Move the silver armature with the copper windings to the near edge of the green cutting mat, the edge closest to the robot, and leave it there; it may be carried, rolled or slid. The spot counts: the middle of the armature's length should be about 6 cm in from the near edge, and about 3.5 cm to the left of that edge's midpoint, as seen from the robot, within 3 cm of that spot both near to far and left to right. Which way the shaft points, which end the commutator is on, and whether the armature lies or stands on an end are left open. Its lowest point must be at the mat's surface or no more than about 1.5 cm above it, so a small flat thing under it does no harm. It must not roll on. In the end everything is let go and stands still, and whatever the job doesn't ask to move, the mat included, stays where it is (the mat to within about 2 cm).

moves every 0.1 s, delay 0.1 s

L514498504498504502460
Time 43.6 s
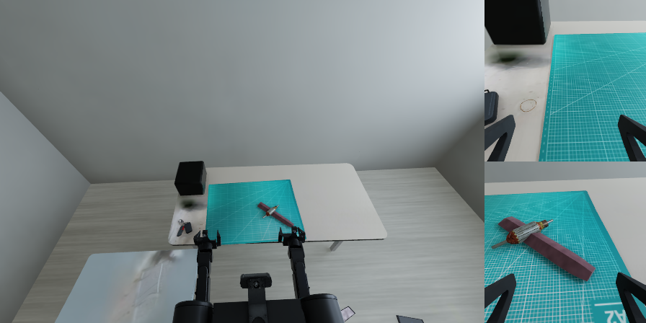C548 R563791377500534594600502500099e575790256 L447789374498533594600501502099e439790254

L530496507496508503460
L541491512497511504465
L540488514499511504485
L538492512498510503500
L538495511497510503500
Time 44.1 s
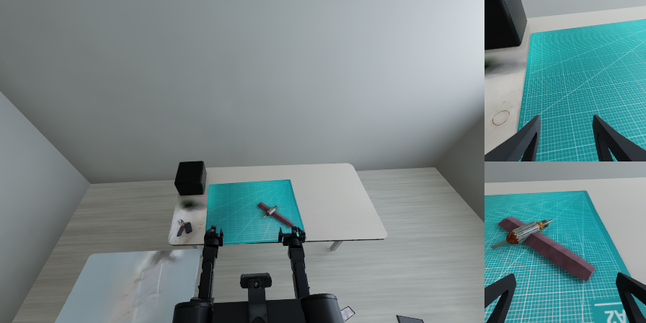C548 R563791377500534594600502500099e575790256 L463787379510542590599508485050e440790263

L541496512497511503500
L541496511497510503500
L540497511496510503500
L542497511496510503500
L541497511497510503500
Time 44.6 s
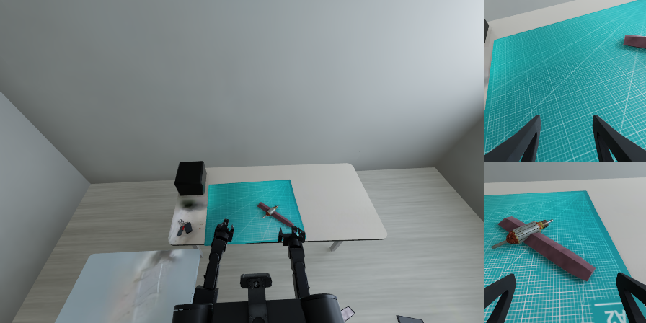C548 R563791377500534594600502500099e575790256 L480786384521550584594513468050e442789275

L542498510497511503500
L541500510496511503500
L540499511496510503500
L542498511497510502500
L543499510496510502500
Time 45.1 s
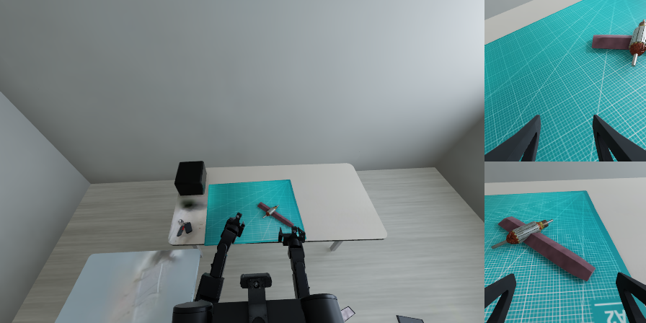C548 R563791377500534594600502500099e575790256 L495786390530556577587516454050e445786288

L541501509495510503500
L542501510496511503500e508487533
L542501510496511503500e508485534
L538503510497510505500
L537505510496510503500
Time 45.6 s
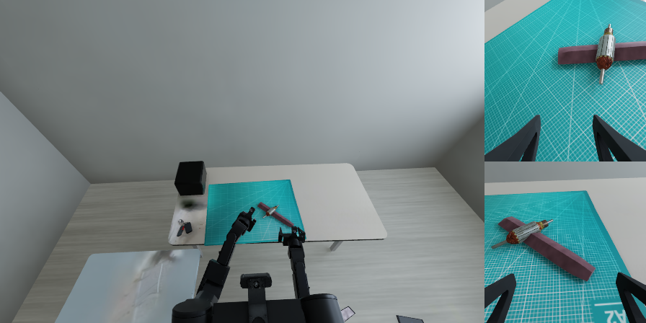C548 R563791377500534594600502500099e575790256 L511787396538564567578518440050e450781302

L540506508495510503500
L534504508496508503500
L528503506497507502500e507484524
L518503502498504501500e499488516
L511504503500504503500
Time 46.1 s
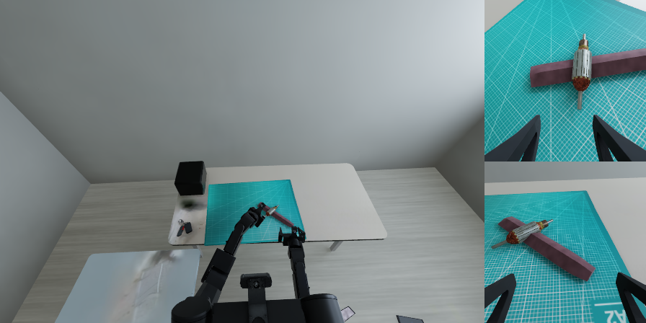C548 R563791377500534594600502500099e575790256 L526788399543569557569516429050e454774313

L511505503499504502500
L511506504498504502500
L511503504499503501500
L511502503499503501500e500490512
L514502500499504500500e500489512
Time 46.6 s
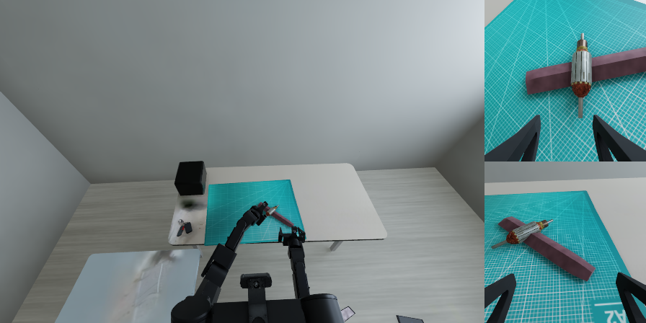C548 R563791377500534594600502500099e575790256 L529791401545572553565515425050e455770318

L510501502501504502500
L508503503
L507503501
L504501500
L505499499
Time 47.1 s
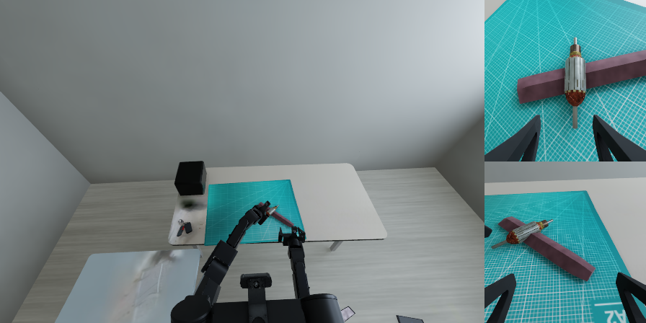C548 R563791377500534594600502500099e575790256 L530792402544572553564516425050e455768321

L505498499
L505498499
L505498499
L505498499
L505498499
L505498499
L504499499
L504499499
L502499499
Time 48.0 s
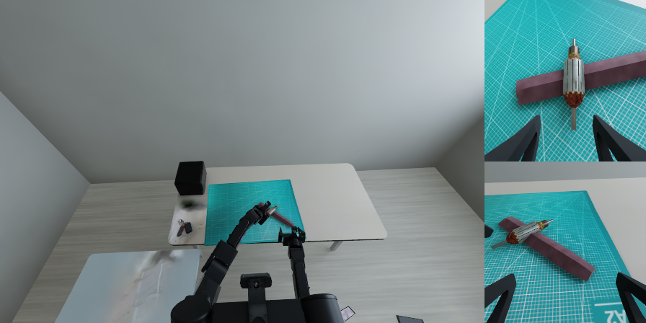C548 R563791377500534594600502500099e575790256 L531792402545572553563516424050e456768321

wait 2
L507509502499501500500
L513518504500502500500
L514523506
L511522506
L507517507e506488512
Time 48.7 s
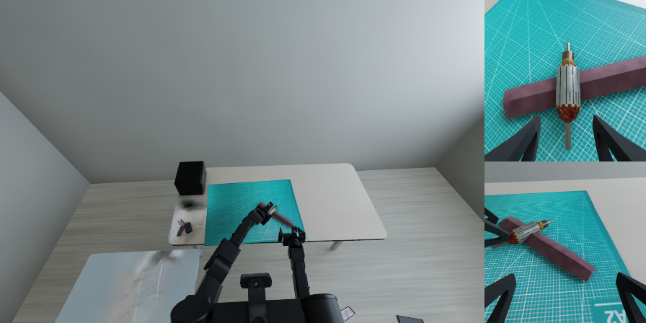C548 R563791377500534594600502500099e575790256 L536799405547571552562515423050e459765324

L505513506e503488512
L501510504
L499510504
L502509503
L505506503
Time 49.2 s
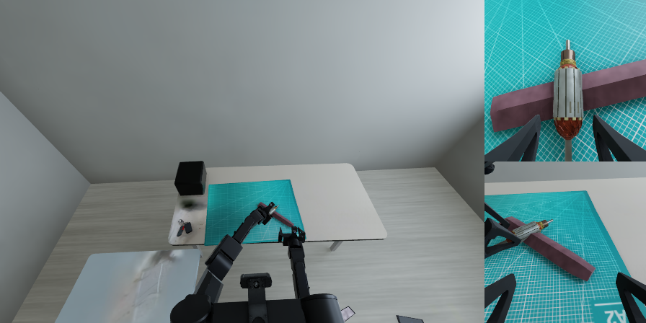C548 R563791377500534594600502500099e575790256 L538803407546572552562516423050e461761327

L505505503
L504506503e504490508
L502506503e502490508
L498505502
L495504502
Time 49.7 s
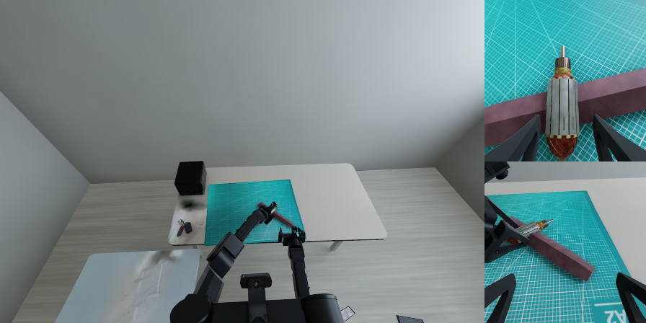C548 R563791377500534594600502500099e575790256 L540804408546572552562515423050e462759329

L497503501
L497503501
L497502501
L498501500
L498501500
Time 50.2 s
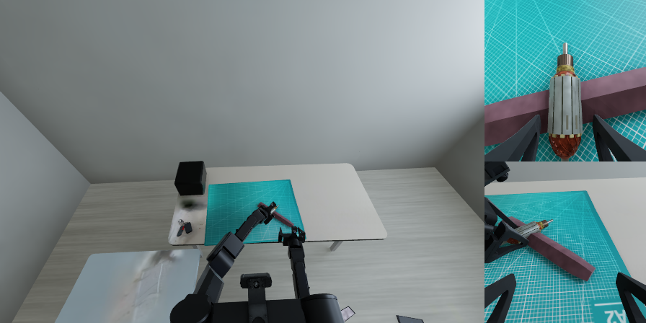C548 R563791377500534594600502500099e575790256 L540805408546572552562515423050e463759329

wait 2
L498501501
L498501501
L498501500
L498501500
L498501501
L498501501
L498501500
L498501500
hold
L498501501
L498501501
hold
L498501500
L498501500
hold
L499501500500501500460
L499501500500501500460
L499500501500500500464
L500500500499500500469
L499500500499500500469
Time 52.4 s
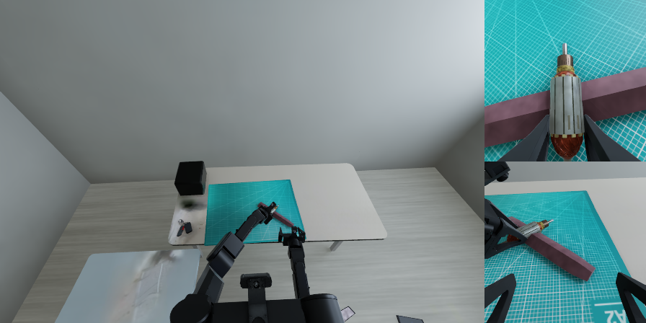C548 R563791377500534594600502500099e575790256 L540805408547572551561515423031e462759330

L499500501500500500469
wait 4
L499493501
L499486501
L501473501
L502461502
L504465504503500497490
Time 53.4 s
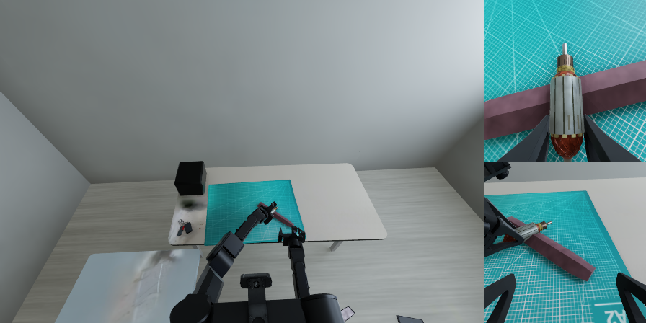C548 R563791377500534594600502500099e575790256 L539801406543576548560515422031e462758330

L505473507504500496490
L503482506503500496490e496495505
L502484506503500497490
L500485507504500499490
L502485505503500498490
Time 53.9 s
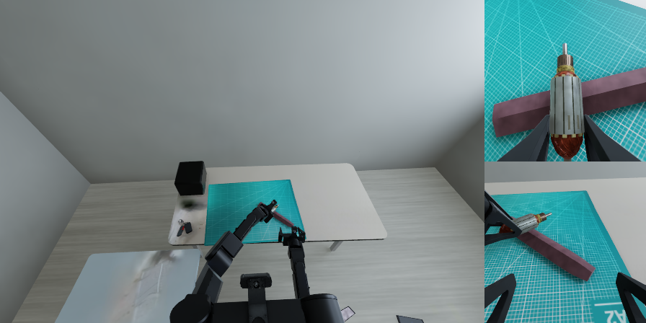C548 R563791377500534594600502500099e575790256 L539798407545575549561514422031e461758330

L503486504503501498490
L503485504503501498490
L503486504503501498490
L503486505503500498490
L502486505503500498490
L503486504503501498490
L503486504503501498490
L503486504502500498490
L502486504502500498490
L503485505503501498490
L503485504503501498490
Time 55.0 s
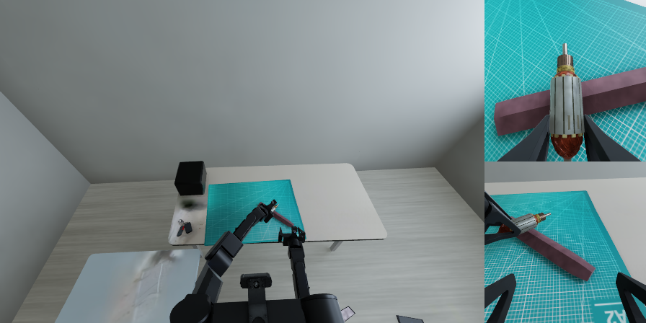C548 R563791377500534594600502500099e575790256 L539798407545575549561515422031e458759329

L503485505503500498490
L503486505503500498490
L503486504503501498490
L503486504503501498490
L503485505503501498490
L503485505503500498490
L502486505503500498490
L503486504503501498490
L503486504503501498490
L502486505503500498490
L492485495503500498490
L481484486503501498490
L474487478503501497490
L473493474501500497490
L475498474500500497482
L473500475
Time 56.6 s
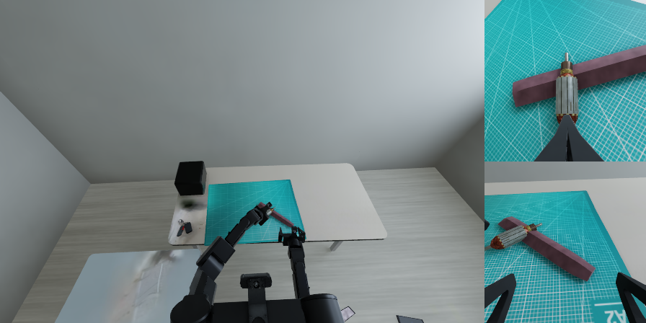C548 R563791377500534594600502500099e575790256 L529793399545573551560518422000e448763325

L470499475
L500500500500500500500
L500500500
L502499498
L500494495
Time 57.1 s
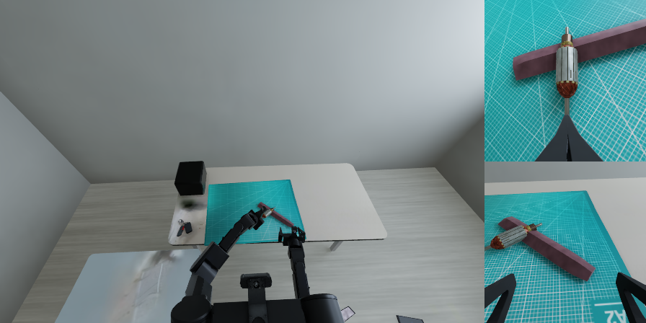C548 R563791377500534594600502500099e575790256 L524793395545573551560517422000e442767320

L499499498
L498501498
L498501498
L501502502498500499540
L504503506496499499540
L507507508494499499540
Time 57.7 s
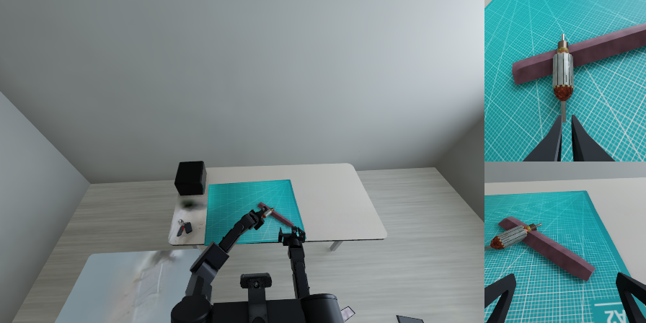C548 R563791377500534594600502500099e575790256 L524794395545574549560516422029e444766321

L511503512495499499522
L514500512495499498509
L513502511494499498500
L510506512494499499500
L510506511494499499500
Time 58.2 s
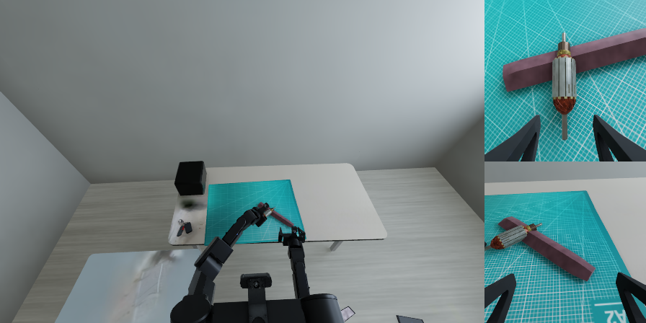C548 R563791377500534594600502500099e575790256 L528797400545578543560509421050e449762326

L510507510495498498500
L511507509495499498500
L511510508496499499500
L510508509
L507506504
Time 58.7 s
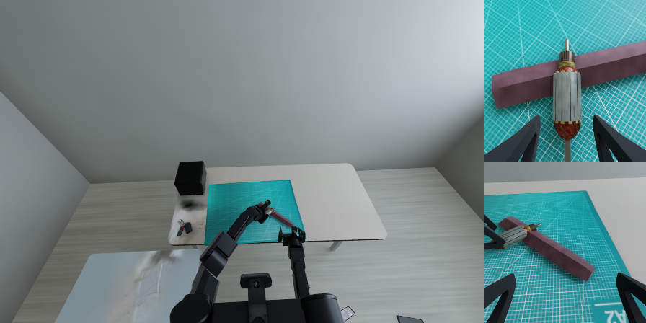C548 R563791377500534594600502500099e575790256 L532802405546580539562503421050e455758330

L506506502e504493506
L506505503e503492506
L505505503
L505506501
L508506500
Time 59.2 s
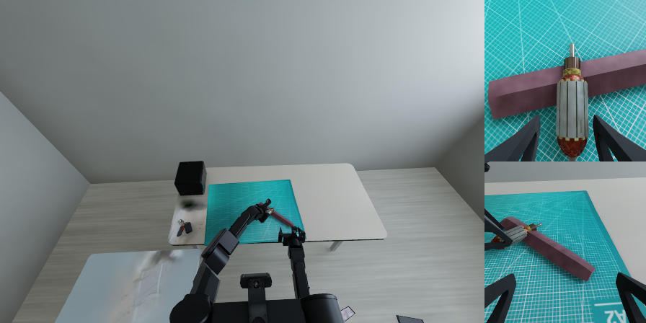C548 R563791377500534594600502500099e575790256 L533804407546580539563502422050e457755332

L509505500
L507503501
L505502500
L505500499
L505499498
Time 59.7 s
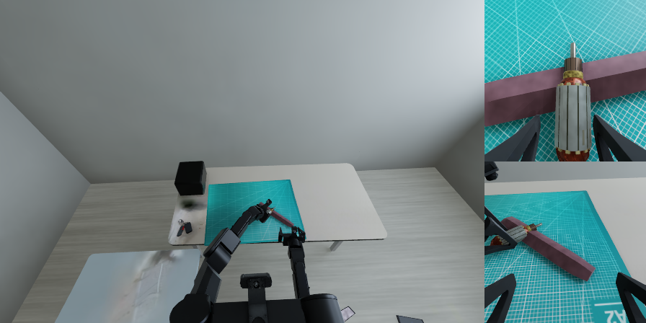C548 R563791377500534594600502500099e575790256 L534806407546580539563502422050e459754333

L506498498
L506498498
L506498498
L506498498
L506498498
L505498499
L502499500
hold
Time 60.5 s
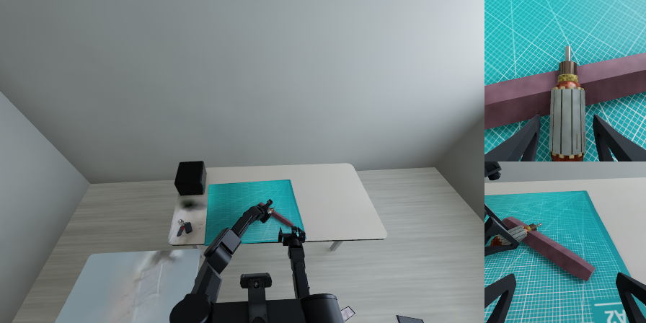C548 R563791377500534594600502500099e575790256 L536806407546580538562502422050e460754333

hold
hold
L499500500500500500460
L500500500500500500460
L500500500500500500463
L499500500500500500469
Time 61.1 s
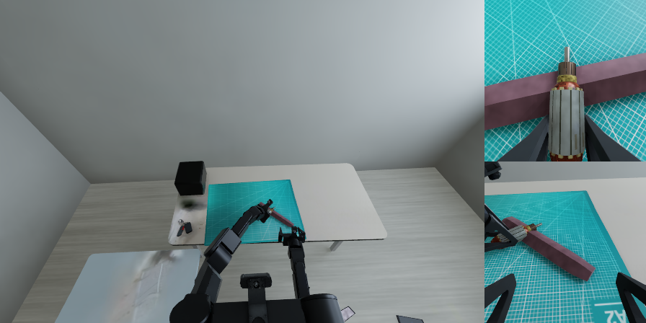C548 R563791377500534594600502500099e575790256 L536805407546580538562502421031e460754333

L500500500500500500469
L499500500500500500469
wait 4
L499489500
L498478499
L493462495
L489450490502501496490
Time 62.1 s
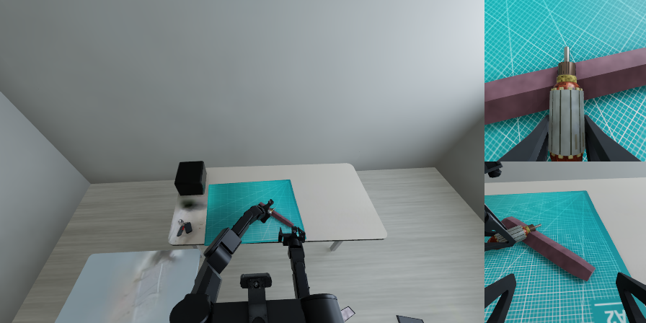C548 R563791377500534594600502500099e575790256 L535801404543583535561503421031e457755332

L480458485503501495490
L475471481503500495490
L477480480502500495490
L476491477501500496490
L475491477501500497490
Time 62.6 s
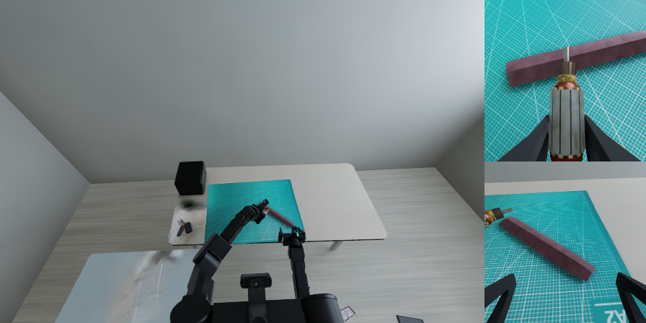C548 R563791377500534594600502500099e575790256 L524791395545582536560502420031e444761326

L475491479501500497490
L474495480501500496490
L473499479501500496490
L473501480501499497490
L476509481
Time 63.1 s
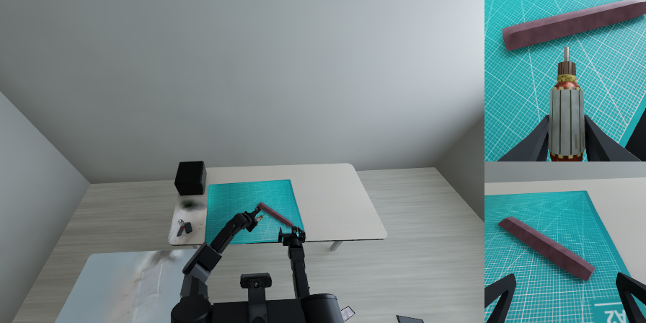C548 R563791377500534594600502500099e575790256 L512792385546581536559502420031e432766317

L482513484
L483513487
L485508491
L489507496
L494506499
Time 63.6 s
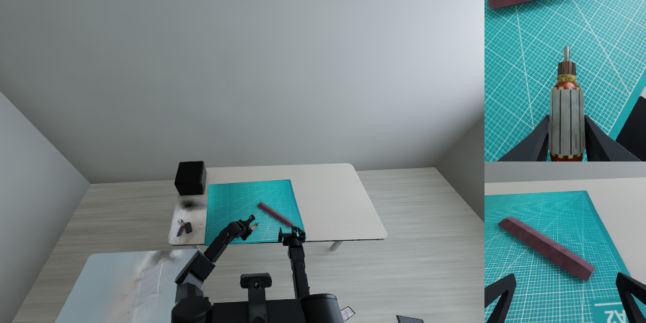C548 R563791377500534594600502500099e575790256 L507801378548581535559500419031e426770309

L496507500
L494509500
L495509499
L495506499
L496507498
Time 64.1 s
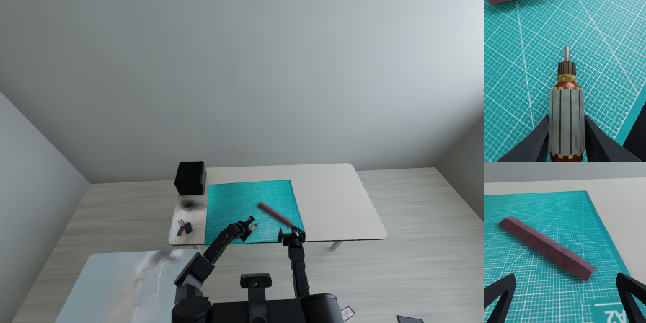C548 R563791377500534594600502500099e575790256 L506803379548580536559500420031e426770308

L496507498
L496509498
L496506498
L496503498
L497500499
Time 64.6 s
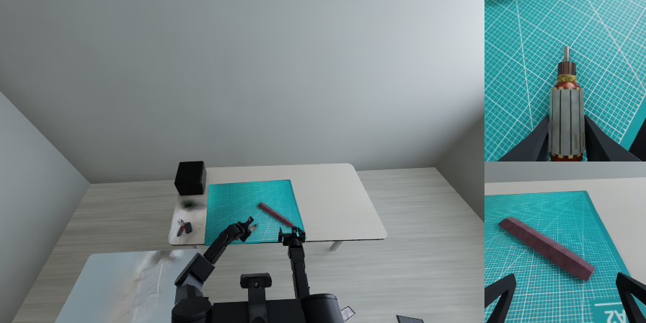C548 R563791377500534594600502500099e575790256 L506805379548580536560500420031e426771308

L497500499
L497501499
L497501498
L497500499
L497500499
L497500499
L497500498
L497500498
L497500499
L497500499
L497500499
L497500498
L497500498
L498500498
L498499499
L499499499
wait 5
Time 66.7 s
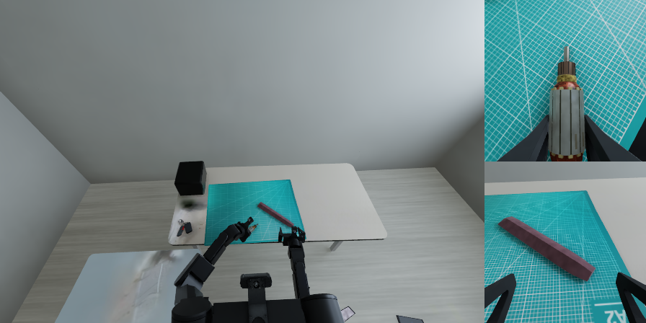C548 R563791377500534594600502500099e575790256 L506806378548580536560500420031e425771307

hold
hold
hold
L500500500500501500535
L500500500500501500535
L499500501499500500532
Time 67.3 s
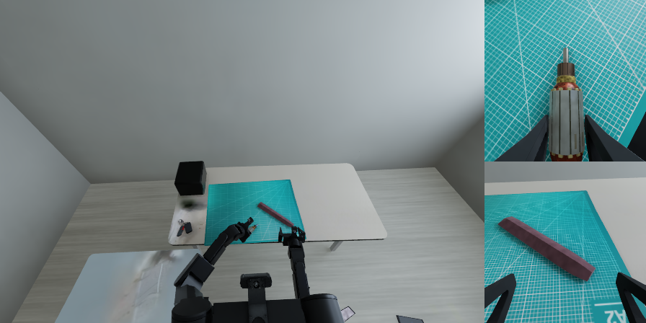C548 R563791377500534594600502500099e575790256 L506805378549579536559501419054e425771307

L496504501499499501511
L496505501
L496504500
L496504501
L496504501
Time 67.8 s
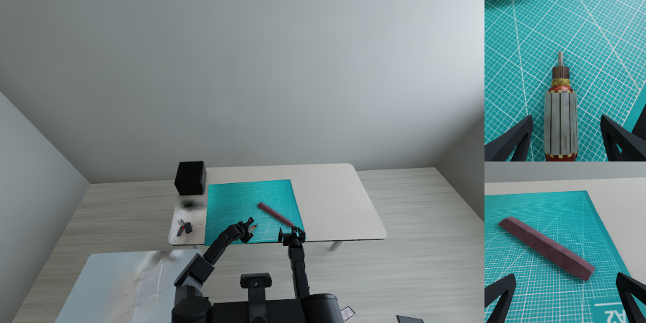C548 R563791377500534594600502500099e575790256 L507804378549579537559501419065e424771307

L496505501
L492498499
L488491496499500500500
L483475493502499496500
L478466492505498493500
L482464490505499492500
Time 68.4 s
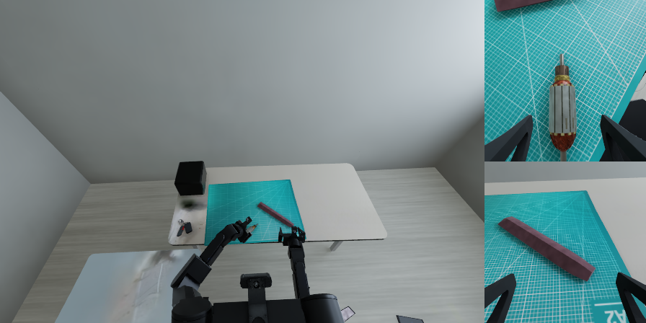C548 R563791377500534594600502500099e575790256 L502794376553575540559501419065e420770305

L486468491504499492500
L492482496503499495500
L494498498
L496507499
L495509500497499501500
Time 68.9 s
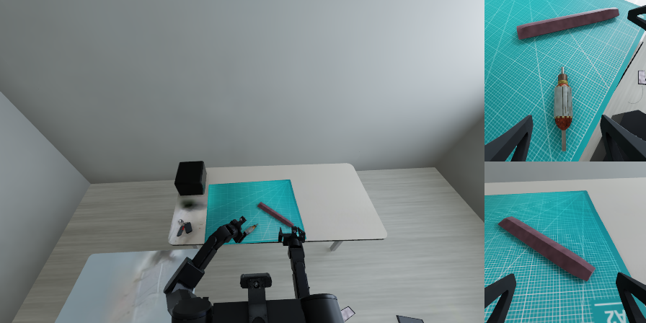C548 R563791377500534594600502500099e575790256 L500784373559568544558502419065e415769300

L495508500497499501500
L495508501498499501500
L495508501
L495508501497498501500
L494509501497498502500
L495508501
L496507501
L496507501
L496507501
L496507502
L496507501
L497505501
L497505501
L497505501
L497505501
L497505501
L497505501
L498504501
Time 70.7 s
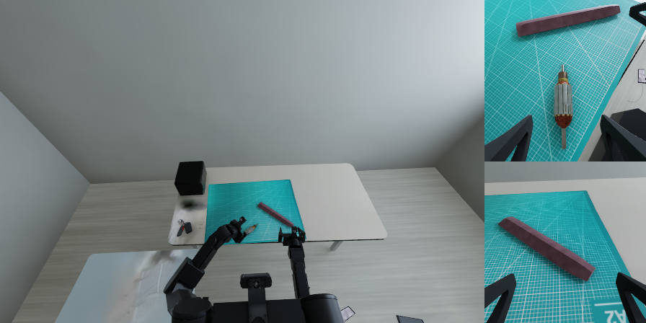C548 R563791377500534594600502500099e575790256 L499785373558569543559501419065e415770300

L499503500
hold
hold
hold
hold
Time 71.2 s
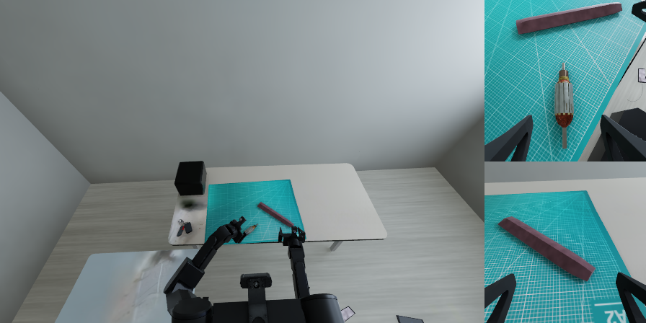C548 R563791377500534594600502500099e575790256 L499786373558569543559501419065e415770300

hold
hold
hold
hold
hold
